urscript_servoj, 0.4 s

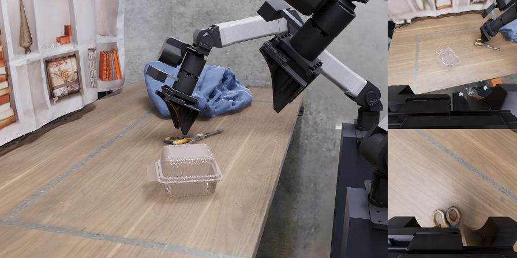R joints 24 144 133 -54 -5 -12, 500 -20 40, 35 26 -90, 60 -80 0, 58. L joints 24 55 64 -66 22 29, 201 292 206, 63 -13 -77, -20 -98 1, 74. Camera 139 1160 419, 26 -92 -30, -96 -27 -1
servoj([0.4212, 2.5112, 2.3191, -0.9370, -0.0942, -0.2008]) # right
rq_move(56) # right
servoj([0.4209, 0.9590, 1.1253, -1.1469, 0.3835, 0.4993]) # left
rq_move(1) # left

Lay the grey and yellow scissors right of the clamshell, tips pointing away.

servoj([0.4234, 2.5400, 2.3059, -0.9346, -0.0901, -0.2002]) # right
rq_move(0) # left
